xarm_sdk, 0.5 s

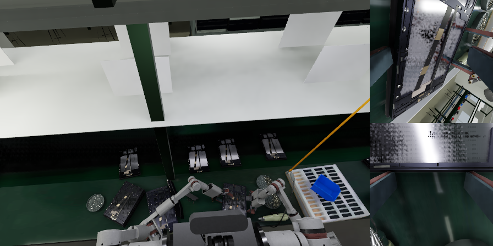R 286 -321 13, 5 18 -98, 97 -25 0, 78. L 325 -192 41, -20 -74 -65, 9 -67 74, 78. Camera -70 75 1355, 63 -2 -78, -6 -100 -3
right.set_servo_cartesian([286.4, -320.9, 12.7, -180.0, -10.6, 75.4])
right.set_gripper_position(850)
left.set_servo_cartesian([324.5, -191.9, 40.8, 131.4, 11.6, -5.2])
left.set_gripper_position(850)

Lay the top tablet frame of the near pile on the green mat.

right.set_servo_cartesian([286.9, -320.3, 10.5, -180.0, -11.0, 75.4])
left.set_servo_cartesian([323.7, -196.5, 41.4, 131.4, 12.0, -4.9])
